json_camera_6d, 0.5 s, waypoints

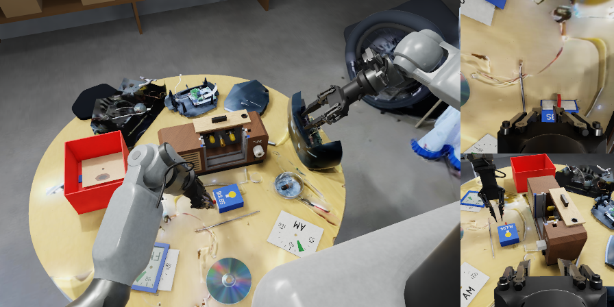R 211 -92 917, -70 45 56, -4 -81 59, 47. L -53 146 956, 40 45 80, -32 -75 58, 20. Camera 891, 0 -62 -79
{"right": {"position": [0.211, -0.092, 0.917], "rotation": [-0.715, -0.389, -0.581, -0.042, -0.806, 0.591], "gripper": 0.047}, "left": {"position": [-0.053, 0.146, 0.956], "rotation": [-0.857, 0.492, 0.156, -0.322, -0.745, 0.584], "gripper": 0.020}}

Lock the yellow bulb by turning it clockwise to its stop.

{"right": {"position": [0.211, -0.092, 0.917], "rotation": [-0.715, -0.389, -0.581, -0.042, -0.806, 0.591], "gripper": 0.046}, "left": {"position": [-0.052, 0.145, 0.960], "rotation": [-0.921, 0.370, 0.125, -0.308, -0.885, 0.351], "gripper": 0.020}}
